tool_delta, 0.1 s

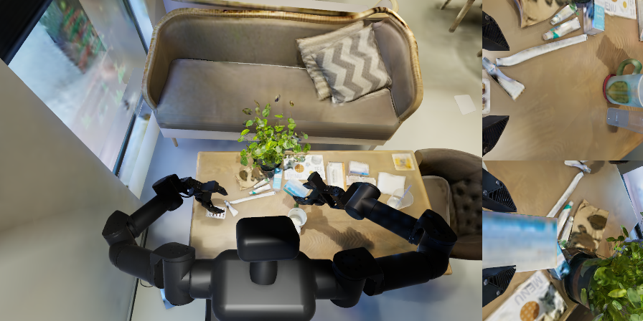R 244 1251 497, -51 76 40, 62 0 78, 68. L -106 1309 461, 65 75 -9, -15 1 -99, 80. Camera 1398, -2 88 47, 100 2 0

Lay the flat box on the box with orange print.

R470559486478499525494 L429517489501498497497
